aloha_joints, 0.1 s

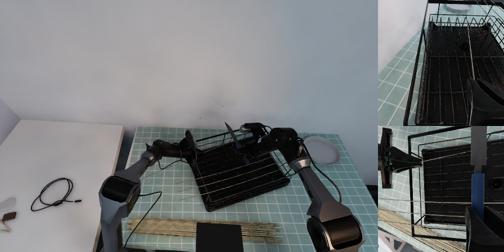R joints 17 98 -95 16 72 -3, 372 -144 248, 25 32 -91, 31 -92 -24, 15. L joints -14 113 -79 -75 47 105, 426 22 147, 27 -81 -52, -94 -33 2, 2. Camera -50 53 925, 63 4 -77, 6 -100 0
[-0.236, 1.968, -1.377, -1.317, 0.827, 1.826, 0.02, 0.304, 1.708, -1.652, 0.271, 1.259, -0.059, 0.15]

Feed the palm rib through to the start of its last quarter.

[-0.274, 1.993, -1.456, -1.278, 0.808, 1.743, 0.00, 0.304, 1.708, -1.652, 0.271, 1.259, -0.059, 0.00]
